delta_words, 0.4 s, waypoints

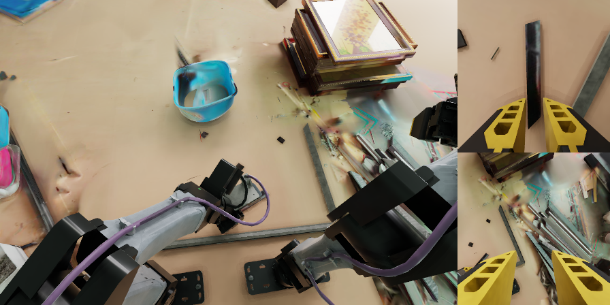R 402 405 269, 12 89 43, 96 1 -29, 45. L 12 669 188, 34 92 17, 52 -4 -85, 20. Camera 687, 0 87 49, 100 0 0

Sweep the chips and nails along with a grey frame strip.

R right 0 tipaway 0 close 1 L left 1 down 5 away 17 tipaway 3 close 20
